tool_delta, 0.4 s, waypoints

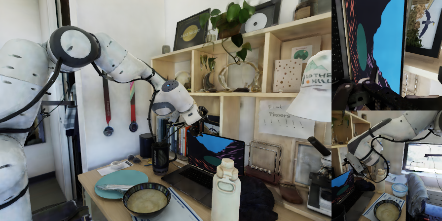R 203 201 827, 55 65 53, 47 -76 45, 88. Camera 502, 0 13 99, 100 1 0

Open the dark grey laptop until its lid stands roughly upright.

R500500501501500500500
